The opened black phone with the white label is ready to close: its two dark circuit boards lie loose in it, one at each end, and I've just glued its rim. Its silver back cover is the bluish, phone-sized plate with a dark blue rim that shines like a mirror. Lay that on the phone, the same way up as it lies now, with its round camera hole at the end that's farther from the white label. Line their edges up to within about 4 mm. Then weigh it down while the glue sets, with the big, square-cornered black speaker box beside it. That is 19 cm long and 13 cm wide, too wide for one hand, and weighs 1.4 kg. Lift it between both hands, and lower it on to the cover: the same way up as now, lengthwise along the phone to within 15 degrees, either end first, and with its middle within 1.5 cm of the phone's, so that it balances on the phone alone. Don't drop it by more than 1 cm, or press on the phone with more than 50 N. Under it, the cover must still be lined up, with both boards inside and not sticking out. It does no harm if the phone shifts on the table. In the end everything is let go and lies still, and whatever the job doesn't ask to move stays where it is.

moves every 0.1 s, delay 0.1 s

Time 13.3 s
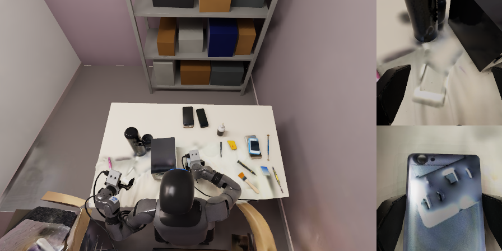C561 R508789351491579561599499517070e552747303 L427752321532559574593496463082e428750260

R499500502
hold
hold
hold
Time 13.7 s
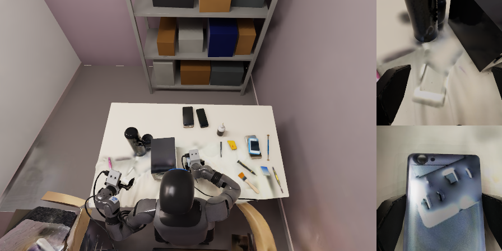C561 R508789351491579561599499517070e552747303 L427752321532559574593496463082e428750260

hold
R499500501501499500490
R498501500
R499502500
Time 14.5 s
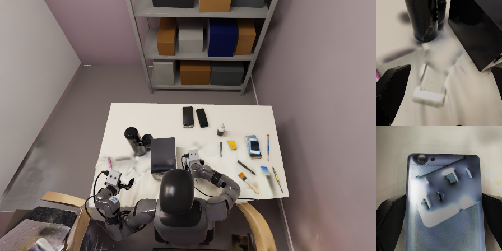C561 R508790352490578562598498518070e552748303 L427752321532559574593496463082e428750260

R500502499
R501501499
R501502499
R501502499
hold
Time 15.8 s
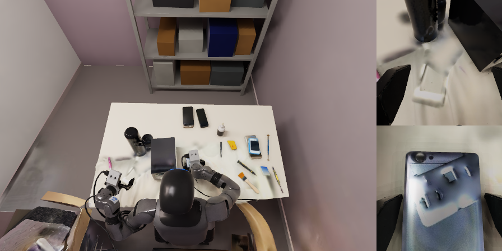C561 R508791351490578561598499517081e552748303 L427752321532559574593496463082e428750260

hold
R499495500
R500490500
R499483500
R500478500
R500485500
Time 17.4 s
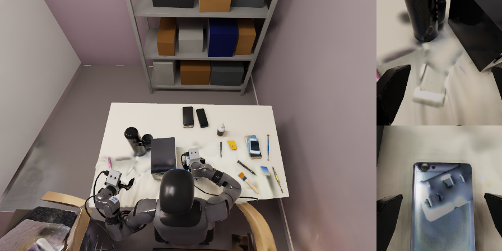C561 R508783352488577562598501518081e554745304 L427752321532559574593496463082e428750260

R492464501505493521500
R488464498505491522500
R488464497507490521500
R487464497507489521500
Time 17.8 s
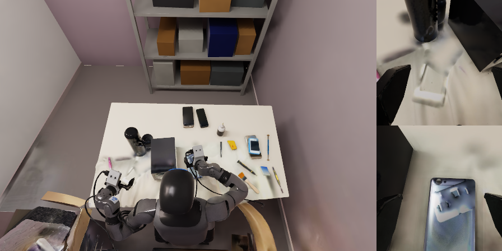C561 R506770352464568564593522529081e560742301 L427752321532559574593496463082e428750260

R485466495508488520500
R484468493508487519500e507502487
R480473491508486517500e502506489
R479477491508485515500
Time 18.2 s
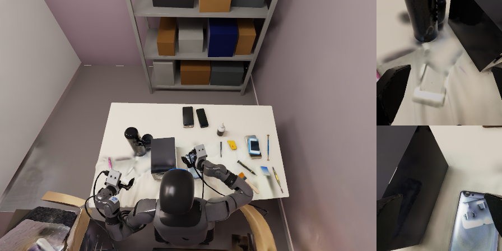C561 R500759349440551562580539545081e564740297 L427752321532559574593496463082e428750260

R483487493506489510500
R489496495503494506500
R492500497501497504500
R493502497500497503500
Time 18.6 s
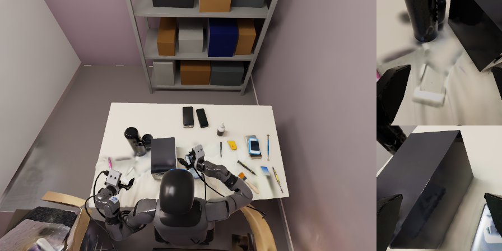C561 R495755347429541557570544556081e563742296 L427752321532559574593496463082e428750260

R494503497500497502500
R495504498
R495503498500499502500
R495503498500499502500
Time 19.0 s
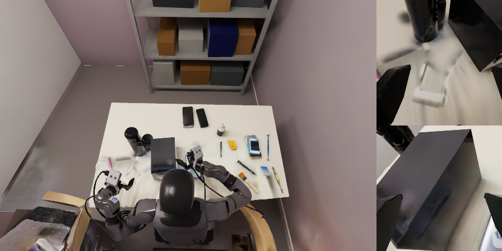C561 R492756346426539555567545559081e562743296 L427752321532559574593496463082e428750260

R496503499500498502500
R496504498
R496504499499499502500
R495503498499498502500
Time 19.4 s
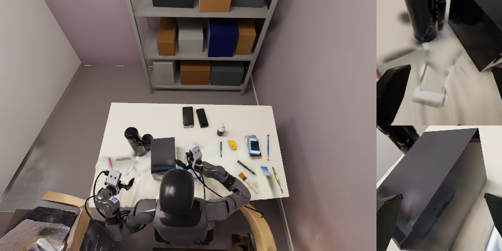C561 R490756345424537553565546561081e562744296 L427752321532559574593496463082e428750260

R495503498500498502500
R495503498
R495503499500499502500
R497503499
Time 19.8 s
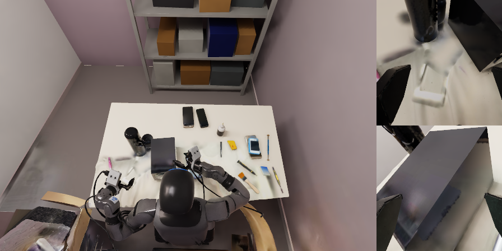C561 R489756344422536552563547562081e561745296 L427752321532559574593496463082e428750260

R499503500
R499503500
R500503500
R500503500
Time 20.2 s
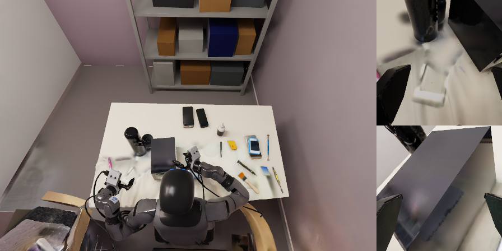C561 R488756344422535551562547563081e561745296 L427752321532559574593496463082e428750260

R501502500
R500502500
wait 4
L502501502500502499500e499500501
L509503507499506495500e497500505
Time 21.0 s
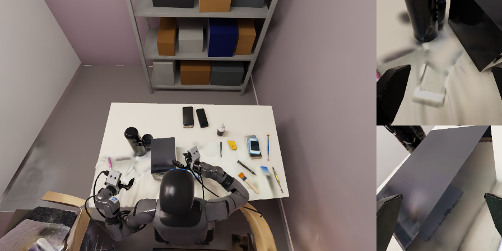C561 R488756344422535551562548562081e561745296 L427752321532559574593496463082e428750261

L518506514499513489500e495499510
L527508520498518483500e492499515
L533509523498521478500e491498518
L537508524497520476500e491497521
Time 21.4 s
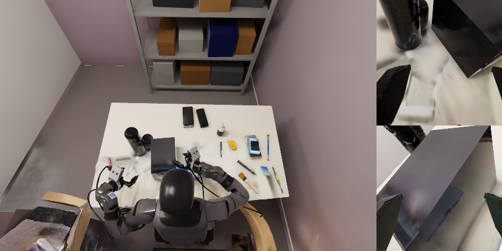C561 R488756344422535551562548562081e561745296 L435755328555552565583480447082e426749265

L536506523497518474500e491496521
L533503522496514474500e492494521
L526502521496509476500e493494519
L519501519496505479500e494494516
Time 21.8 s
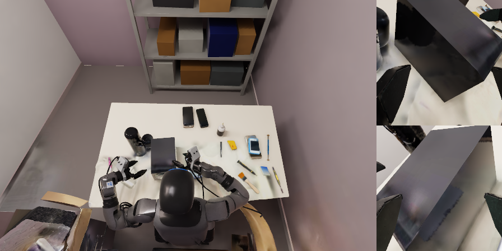C561 R488756344422535551562548562081e561745296 L446757336578535552563456436082e423748272

L512500516496502483500e496495513
L507498511498500489500e497496509
L504497506500500495500e499498504
L502496503
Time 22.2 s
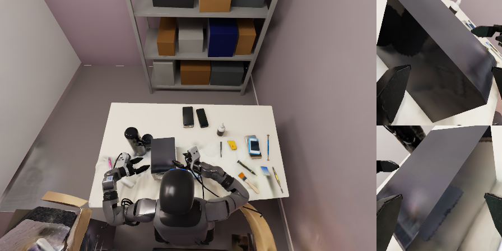C561 R488756344422535551562548562081e561745296 L449758340583526550555444438082e422746275

L501495502
L501494502
L501494502
L501494502
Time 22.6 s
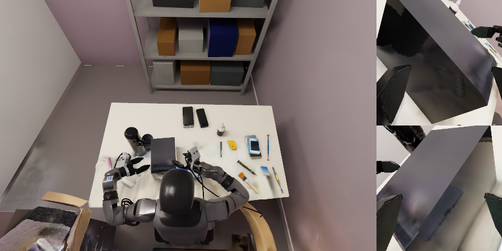C561 R488756344422535551562548562081e561745296 L449758340583526549554444438082e421746276

L500496502
L500497501
L500498501
hold
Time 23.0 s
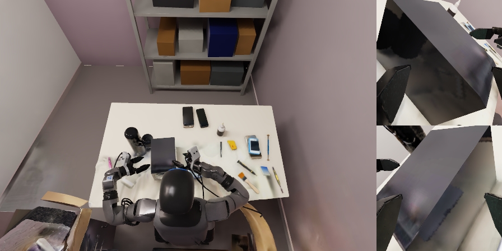C561 R488756344422535551562548562081e560745296 L449757341583525550554445437082e421746276

hold
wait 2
R496503500 L505503501
R491506500500499499500 L510507502
R489507501 L513510502
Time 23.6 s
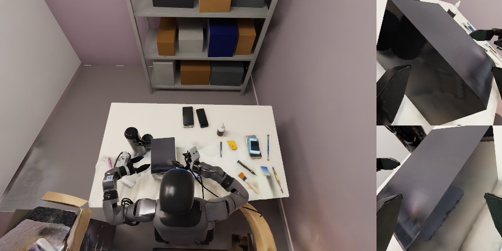C561 R487757344421535551562548562081e559746297 L450758341583525550554445436082e422747276

R489507502501499498500 L514512502500501501500
R489507502 L514512503
R491506502502500498500 L511510502
R492503501 L509507501
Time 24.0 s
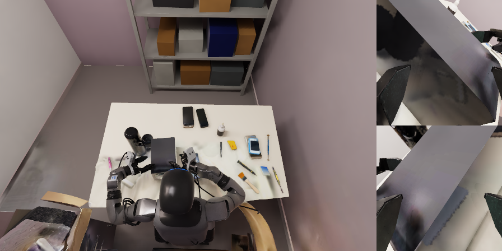C561 R483760344421536550562547563081e556748298 L455761342583525549554446436082e424749277

R492500501 L509504501
R493498500 L509502500
R494499500 L508502500
R492496497500498501500 L510499498500502498500
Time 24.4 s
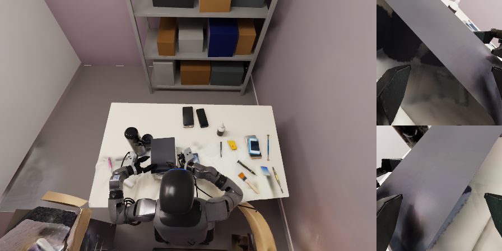C561 R480761344422537551563546563081e554749299 L457761342583526550555446436082e424750277

R488493494500495503500 L512497496501504497500
R487492491500494504500 L513496494501505496500
R487493490500494504500 L513496494500505496500
R480486485500491507500 L520490492502509493500
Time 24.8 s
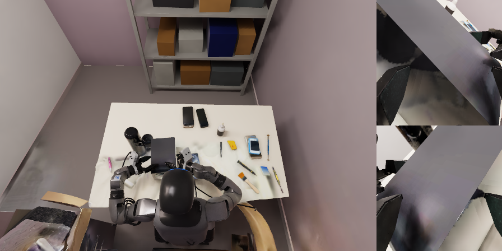C561 R479760344421536550562546564081e554749300 L458761342584525549554447435082e425751277

R473479479501487511500 L526483489503512489500
R473470480502487512500 L527475489506513488500
R474461482504487514500 L529467489508513488500
R476456480503486514500 L529461487508514488500
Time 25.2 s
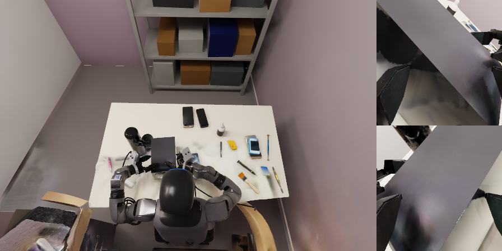C561 R479760345422537551563545563082e553749300 L459761343583526550555447436082e425751278

R478452478503486514500 L529457485508515488500
R479451476503485514500 L530458483508515488500
R480455475503485514500 L531462482506514489500
R482457475503484514500 L532465482506514489500
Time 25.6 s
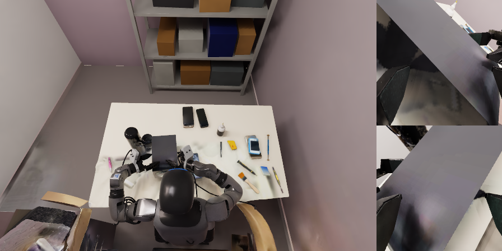C561 R481755345423537552564544563082e555747302 L461755343583525550555447435082e424750280

R482457475503484514500 L532465482506515489500
R479461476503485514500 L529469482506515489500
R475465476502485514500 L525474483506515489500
R474468476502485514500 L524477483506514489500
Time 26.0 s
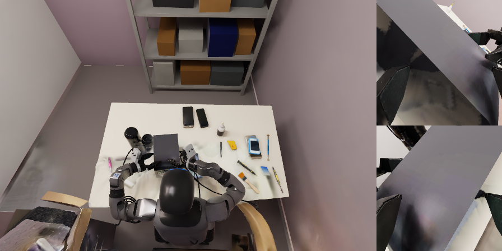C561 R483751345423538551563544563082e557744302 L463751343583525550555447435082e425750281

R474469476503485514500 L523477484506514489500
R474469476503485514500 L523477484506514489500
R474469476503485514500 L523478484506515489500
R474469477503485514500 L523478484506515489500
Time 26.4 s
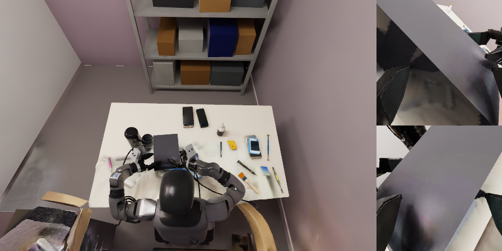C561 R483751345423538551564544563082e558744302 L463751343583525550555448435082e425751281

R474469477503485514500 L523478484506514489500
R474470477503485514500 L523478484506514488500
R474469477503485514500 L523478484506514488500
R479469476503485514500 L528478483505514489500
R485469476503484514500 L534478482505514489500
R490469475502484514500 L537478480505514489500
R491469475502484514500 L538478480505514489500
R491469475502484515500 L537478480505514490500
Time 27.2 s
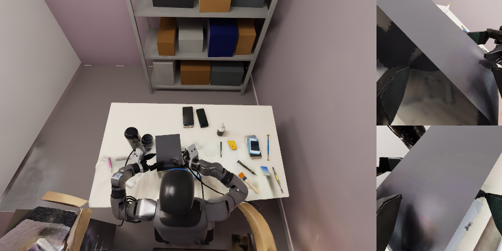C561 R487751344422538550563544564082e560743300 L467751342583525550554447435082e426752282

R487469477503485515500 L533478482505513490500
R486469477503485515500 L533478481504513490500
R488469477502485514500 L535478481504513489500
R491469477502485514500 L537478480504513489500
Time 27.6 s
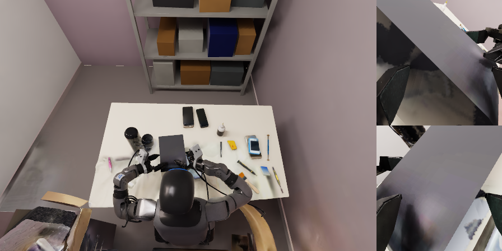C561 R492751343421538548562545565082e564741297 L472750341583526549555447435082e428754283

R492469477502485514500 L538479480504513489500
R492469477503485515500e503500493 L537478480503513489500
R486469478503485515500e499503497 L532479482503513489500
R486468479503485515500 L532478481503512489500
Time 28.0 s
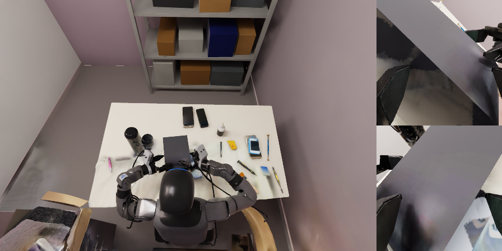C561 R498750342421539546561546565082e567738293 L477750339583527548555447435082e430755284

R489468480504485514500 L533479481503512489500
R493469480503485515500 L537478480503513488500
R493469481503486515500 L537477480503513487500
R494469482503486515500 L537477480503512487500
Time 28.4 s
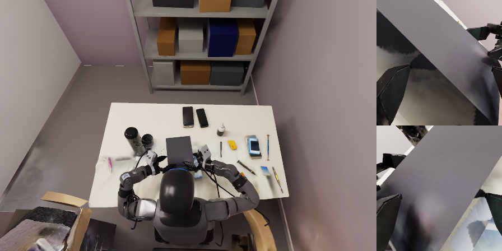C561 R502750341419539544559546567082e569736290 L482750338583528549556448436082e431756285

R488469482504487515500 L532477480503512487500
R489470483504487515500 L532477480502512488500e503501505
R490471483504486515500 L533478480502512488500e502501506
R492471483504486514500e500502497 L535478480502512488500
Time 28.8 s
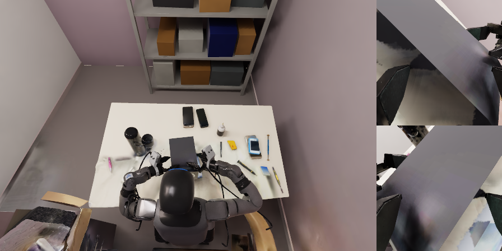C561 R507749340418539543557547567082e571734288 L486750337582529549556448436082e431756286

R492471483504487514500e499503497 L534478480502512487500
R491471484504487514500 L533478480502512487500
R490471484504487514500 L532478479502512487500
R487471484504487514500 L529478480502512487500
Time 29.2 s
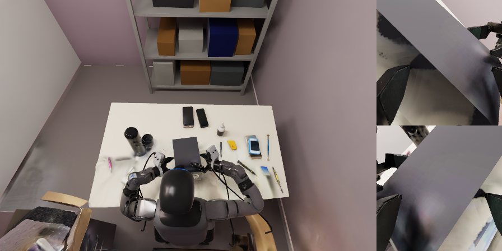C561 R511749339418539541557547568082e572734285 L490750337582529549557447437082e432757287

R486472484504487514500 L528479480502513488500
R486472485504487514500 L528479480502513488500e503501506
R487473484504487514500 L528479480502512488500e503501505
R486473484504487514500 L528479479502512487500
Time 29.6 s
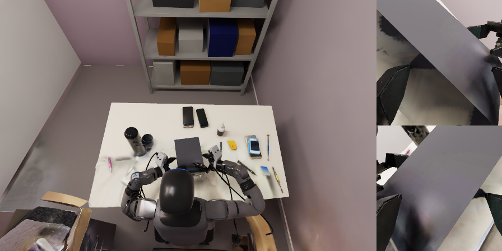C561 R514749339418540540556547568082e572733284 L493750336582529549557447437082e433757288

R485473485504487514500 L527479480502512487500
R484472486504487515500e498506501 L526478481502512488500
R484473485504487515500e497506501 L525479481502512488500
R484473485504488514500 L525479480502512488500
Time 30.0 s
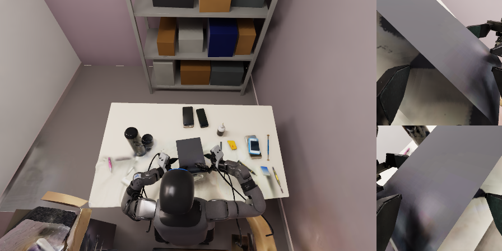C561 R516750339417539540555548568082e573733283 L495751336582530549557447437082e433757288

R483473484505488514500 L525479480502512487500
R483473485505487514500 L524479481502512488500
R483472485505487514500 L524478481502512488500e504502505
R483472485505487514500 L524478481503512488500
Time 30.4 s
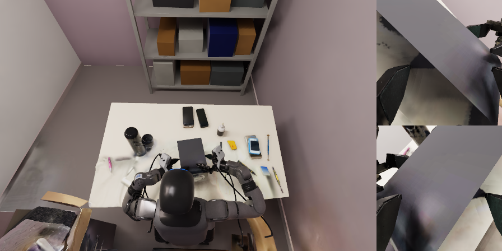C561 R517750339417540539555548568082e573733282 L496751336582530549557447437082e434758289

R483472485505487514500 L524478481502512487500
R483472486505488514500 L524478481502512487500
R483472486504488514500 L524478481502512487500
R483472486505488514500 L524478481503511488500
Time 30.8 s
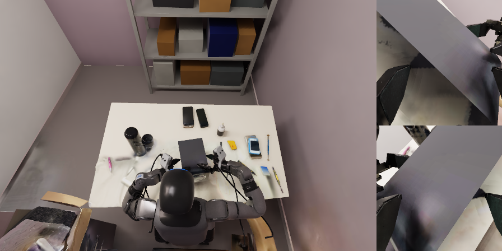C561 R518750338417540539555548568082e573732282 L498751335582530548556446437082e434758289

R483472486505487514500 L524478481503511488500
R482473486505487514500 L523478481503512488500
R480472486505488514500 L521477482503512488500
R479472486505488514500 L520477482503512488500
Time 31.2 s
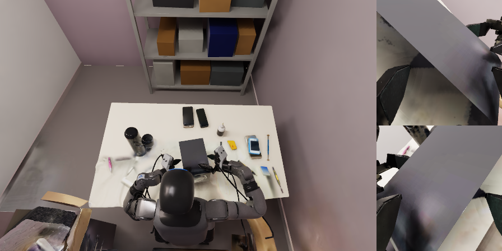C561 R519750338417540539555548568082e573732281 L499752335582530549557446437082e435758289

R479472486505488514500 L520477482502512488500
R479472486505488514500 L520477482502512488500
R479472486505488514500 L520477482502512488500
R479473486504488514500 L520478482502512487500
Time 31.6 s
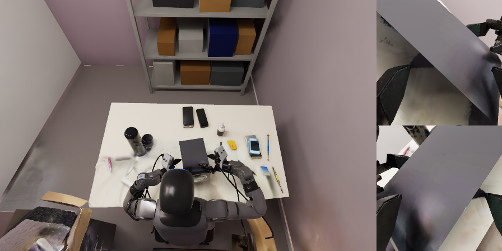C561 R520750338417539539555548569082e573732281 L499751335582530549557447437082e435758289

R479473486504488514500 L520478482502512487500
R478473485504488514500 L520478482502512487500
R479476486505487514500 L520481482503512488500
R479480486506487514500 L520484482503512488500
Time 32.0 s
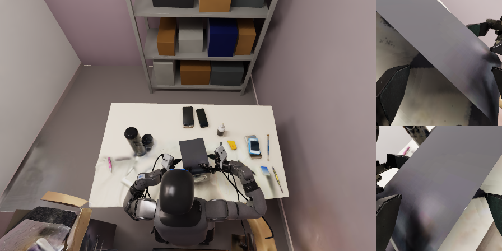C561 R520750338417539539555548569082e573732281 L499751335582529549557447437082e435758289

R479483486506487514500 L520486482503512488500
R479483486506488514500 L520486482503512488500
R479481486506488514500 L520485483504512488500
R480480486506488513500 L521484483504511488500
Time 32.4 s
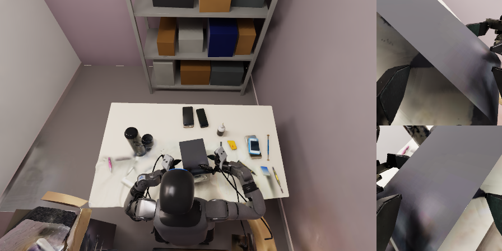C561 R520753338416538539554547570082e572734281 L499754335582529549557448436082e436759287

R480479486506488513500 L521482483503511488500
R479479486505488513500 L520482482503511488500
R479479486505488514500 L520482482503512488500
R479479487504488513500 L520482483502511487500
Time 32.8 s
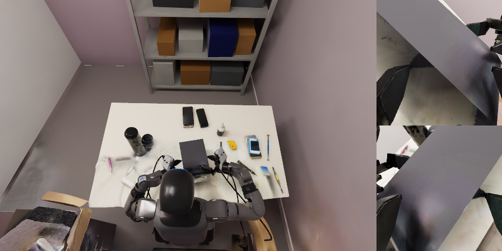C561 R520755338416538539554547570082e572735280 L499756335582530549557449435082e436760286

R479478487505488513500 L520481483502511487500
R479478487504488513500 L520481483502511487500
R480478487505488513500 L520480483502511488500
R480478487504488513500 L520481483502511488500
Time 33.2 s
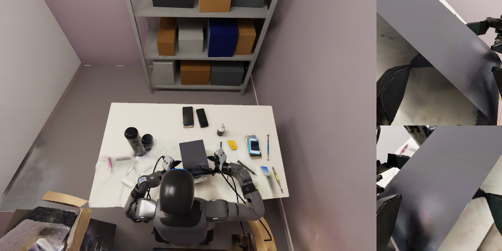C561 R520756338416537539554547570082e572736280 L499757335582530549557449435082e436760285

R480478487504488512500 L520481483502511488500
R480479486503489512500 L520482483501511488500
R480481486503489511500 L520483483501511489500
R481482485502489511500 L519484483500511489500
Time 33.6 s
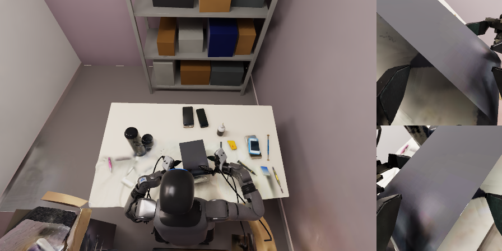C561 R520756338416537539553547570082e572736280 L499757335582529549556449435082e436760284

R481483485501489511500 L519485482500510490500
R481484484501489511500 L519486482500510490500
R481484484501489511500 L519487482500510490500
R481484484501489511500 L519486482500511490500
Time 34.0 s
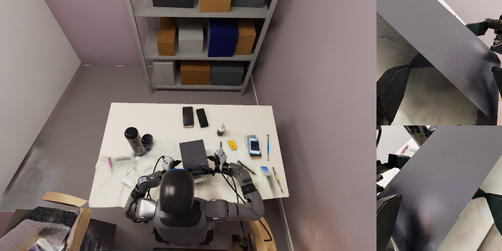C561 R520756338416537540553547571082e572736280 L499757335582528549556449435082e436760284

R481484484501489510500 L519486482500511491500
R481484484501489510500 L519486482500511491500
R481484484500489510500 L519486482500511491500
R481484484500489510500 L519486482500511491500
R481484484500489510500 L519486482500511491500
R481484484501489510500 L519486482500511491500
R481484484501489510500 L519486482500511491500
R485487488500491508500 L515489486500509493500
R489490491500493506500 L511492489500507494500
R492494493500495504500 L508494493500505496500
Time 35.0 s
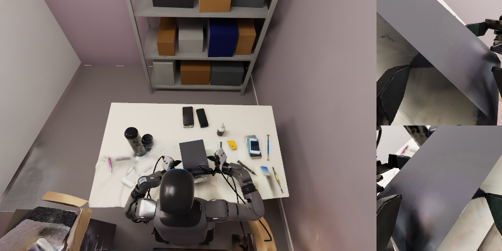C561 R520756338416537539553546571082e572736279 L499757335583528549556449435082e436760284

R496497496500498503500 L505497496500502498500
R499499499500500501500 L502499499500500500500
R502502502500502499500 L499501502500498501500
R506502503 L496501501
